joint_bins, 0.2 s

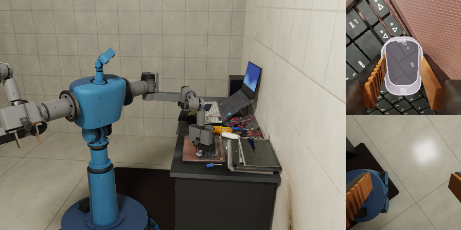R joints -102 0 112 -71 131 29, 263 -492 321, 38 -1 -93, -2 -100 0, 68. L joints -11 57 -75 -89 89 45, 499 341 37, 0 0 -100, -100 -5 0, 29. Base. Head 36 52. Camera 1411 -944 834, -62 71 -34, 75 66 0

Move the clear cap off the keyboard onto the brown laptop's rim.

128 128 128 128 128 128 255 126 128 128 127 129 128 91 128 128 128 128 128
